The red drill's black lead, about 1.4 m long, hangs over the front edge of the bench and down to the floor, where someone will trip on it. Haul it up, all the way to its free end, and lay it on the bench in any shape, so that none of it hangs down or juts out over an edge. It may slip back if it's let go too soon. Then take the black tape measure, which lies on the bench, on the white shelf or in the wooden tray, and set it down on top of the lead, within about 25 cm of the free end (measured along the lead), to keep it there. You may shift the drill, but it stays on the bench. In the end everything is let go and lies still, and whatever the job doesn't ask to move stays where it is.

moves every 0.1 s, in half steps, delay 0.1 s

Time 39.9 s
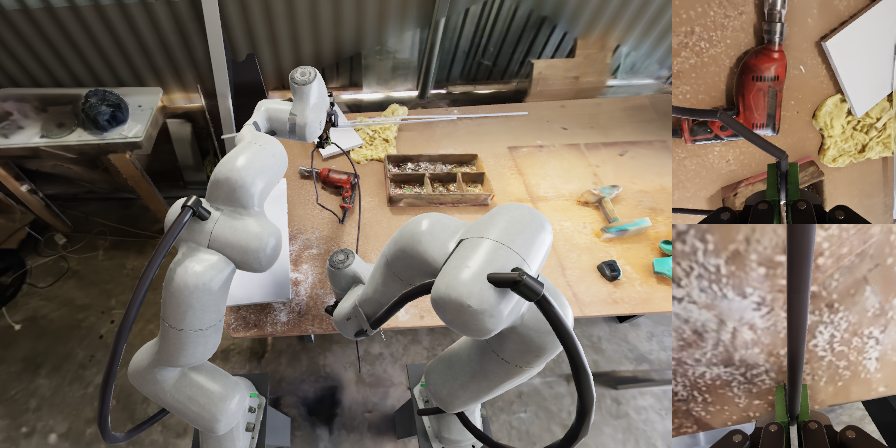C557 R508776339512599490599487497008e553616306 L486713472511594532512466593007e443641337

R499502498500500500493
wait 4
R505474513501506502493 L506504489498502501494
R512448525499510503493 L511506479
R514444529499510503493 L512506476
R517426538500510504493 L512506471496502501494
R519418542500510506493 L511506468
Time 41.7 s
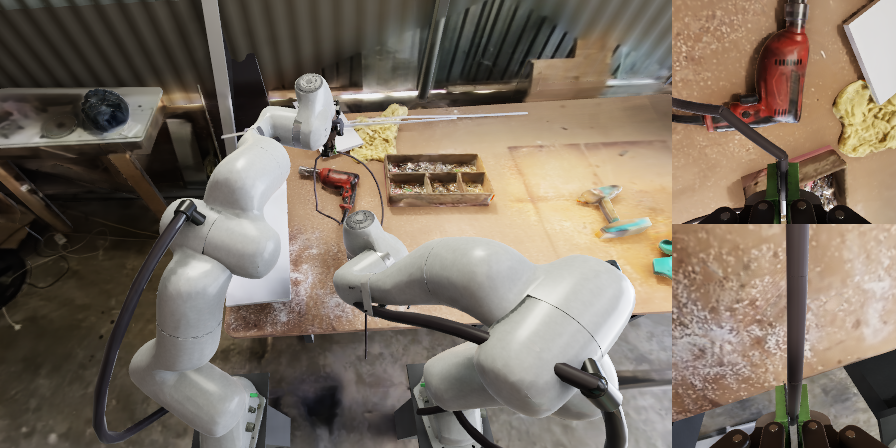C557 R518749353510599490597488478008e565613280 L491715463512595529516469594007e443637332

R506412547494512513493 L511508468495500504494
R502426542494510513493 L508508471
R502422542495510515493 L506506472
R502420544495510515493 L505506470497500503494
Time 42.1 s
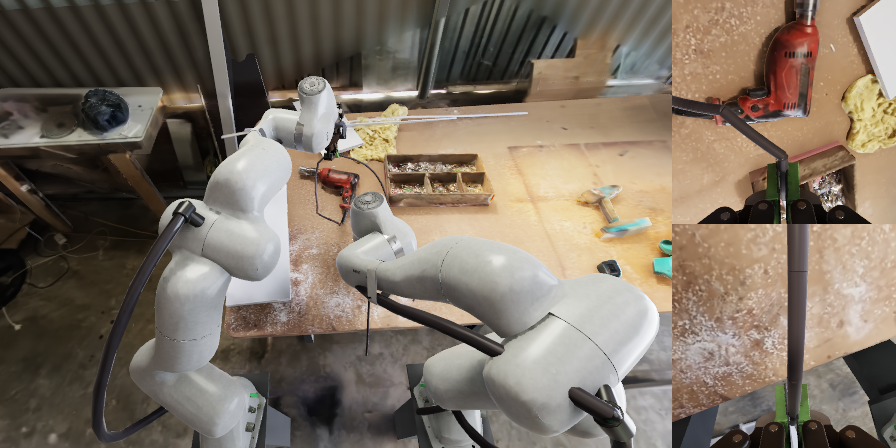C557 R521740357508599489595489472008e567613276 L493716460512595527516471594007e444636330

R505410550495512515493 L506508467497502503494
R500424543497508514493 L507506474
R502422544497508514493 L508508471
R506420547495510515493 L510508470497502503494
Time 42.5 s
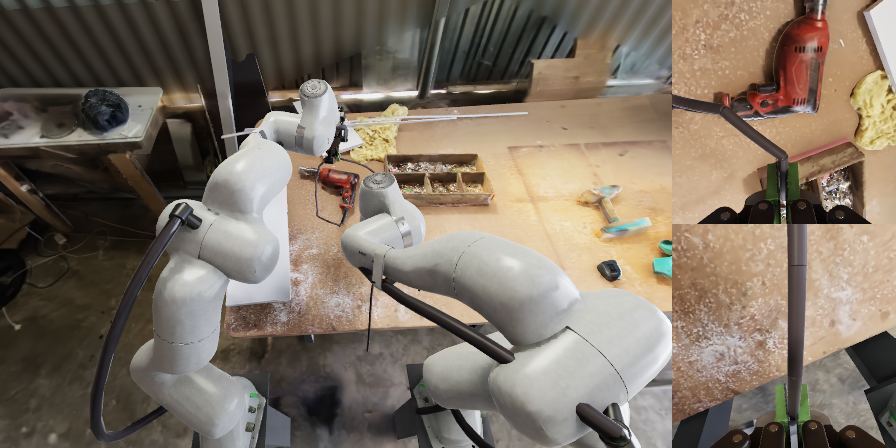C557 R523730362505599489593491465008e569613272 L494717456512596526517472594007e444634329

R510412552495512515493 L511508468495502504494
R508426546497510514493 L511506472
R513428551497512514493 L511508472
R523430553497516514493 L512508470495500504494
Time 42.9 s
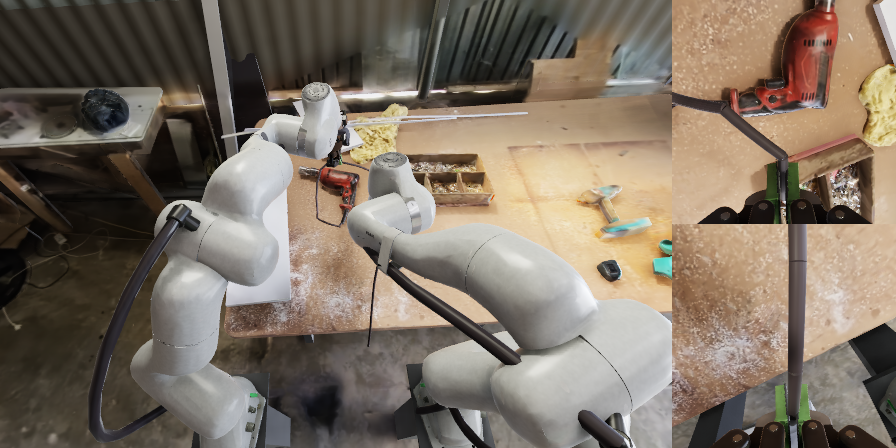C557 R527719368501599489591494458008e570614271 L495718453512596525518473595007e444633327

R532426558495520515493 L513510467495500504494
R524438551496516512493 L511508472
R534444553496520512493 L512508470
R544452556496522512493 L512510470497500503494
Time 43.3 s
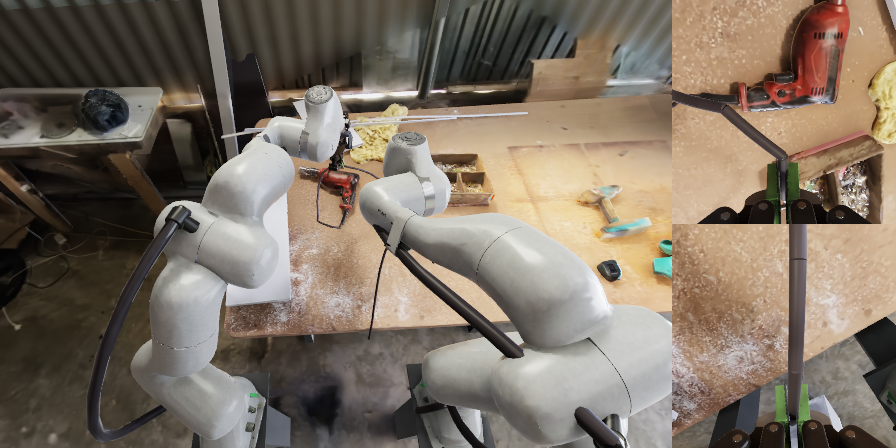C557 R532711373498599488587496451008e570614271 L497719450512596523518475595007e444632326

R556452562496528512493 L514510469497500503494
R545462553496524512493 L511508474
R550472556495526510493 L511508474498500505494
R557484557495528510493 L513510473
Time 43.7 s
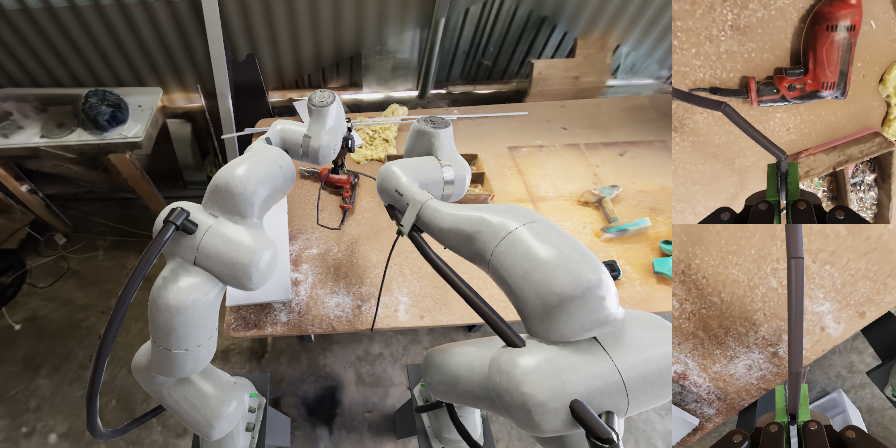C557 R541706379493599489580499440008e570614271 L499720447512597522519476595007e444632325

R567490562495532510493 L514512471498502505494
R554494554495524509493 L512510476
R558504555495526509493 L513510478
R563512557493528509493 L513510478498500505494
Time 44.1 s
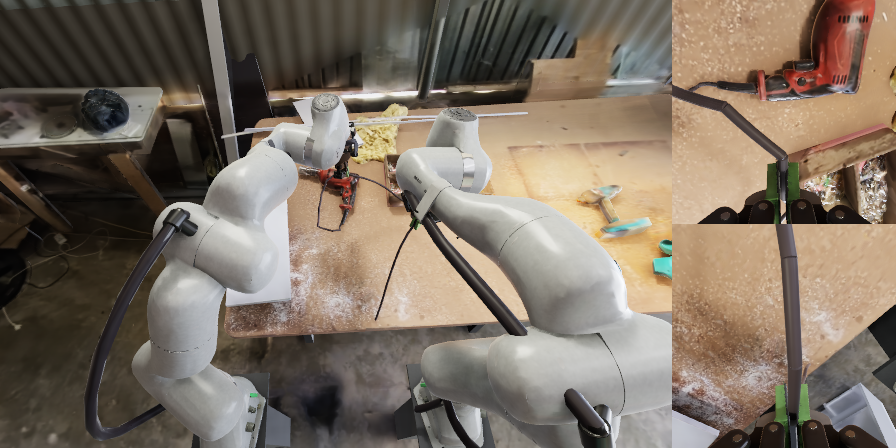C557 R551705383490599490571500430008e571613273 L501722444512597521519477595007e445631324

R574518561495532509493 L514514475
R561516558495524509493 L511510479
R565520561497526508493 L511512479497500503494
R569524561497528508493 L513512478
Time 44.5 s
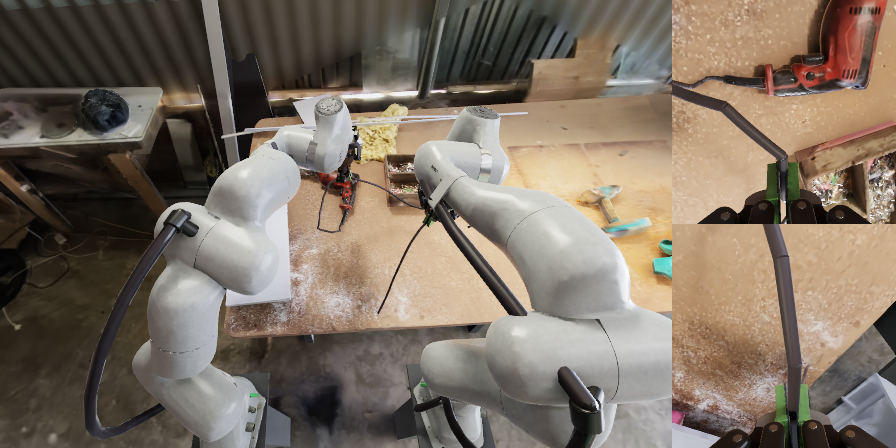C557 R561707386486598489561500421008e571613276 L503724441512597519520479596007e445631324

R579528565498532507493 L514514475
R566522558498526507493 L513510480
R570526556498526507493 L513512478497500503494
R572530558498528507493 L515512477
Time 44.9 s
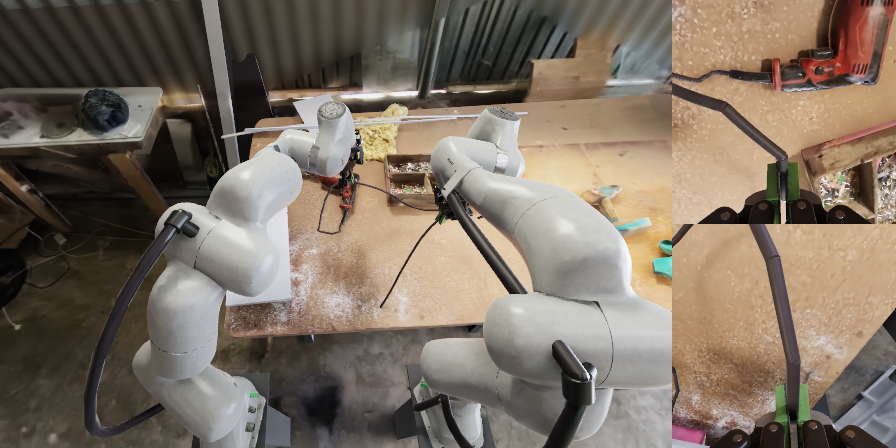C557 R572711390484598491549500413008e572612281 L505726438512598518520480596007e446631323

R582534560499530509493 L516516476
R569530555498524507493 L513512480
R570536552499524509493 L522522474497498503494
R572540551499526509493 L528530467495498504494
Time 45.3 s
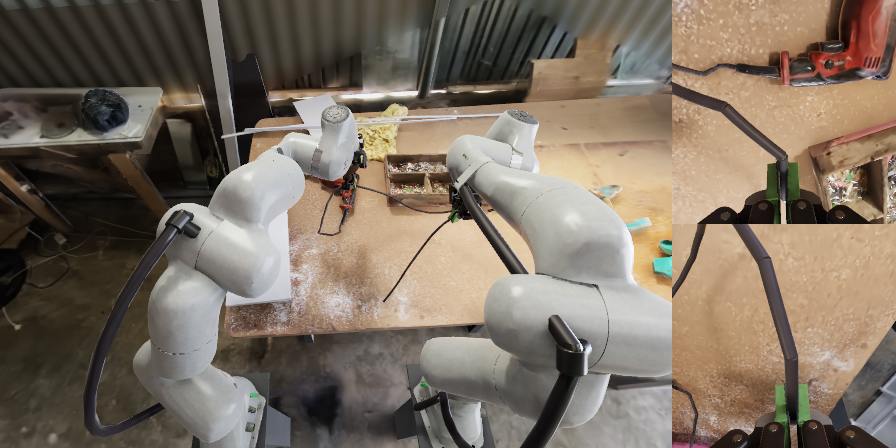C557 R582715393482598492538499408008e573612286 L507729435512598516519481596007e447631323

R581546552499528509493 L537540462494498502494
R568538546499524509493 L531534470
R571542545499522509493 L533540474496496501494
R573548544501522508493 L535546475494496502494
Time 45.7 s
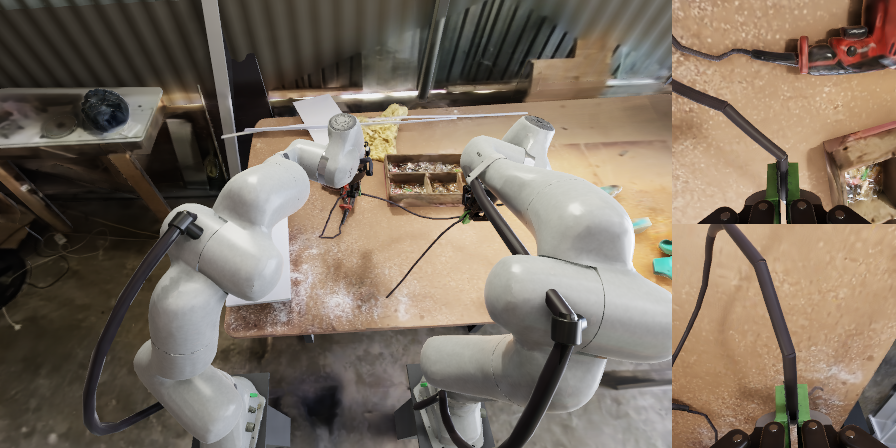C557 R591720395480598493529499404008e574612291 L511732430512598514519484597007e448631322

R583554542501522508493 L542554475494496502494
R569548539500518506493 L538548481
R572552536500516506493 L540550482496496501494
R576558535502514506493 L542552481494496500494
